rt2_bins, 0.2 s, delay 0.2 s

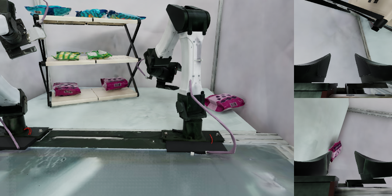R 378 -308 138, 70 -60 -38, 32 -21 92, 84. L 231 433 305, 89 37 -27, -10 -41 -91, 84. Camera -605 -178 324, 96 4 -28, 4 -100 0

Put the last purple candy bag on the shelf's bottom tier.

0 126 114 112 130 129 111 0 128 128 128 128 128 128 0
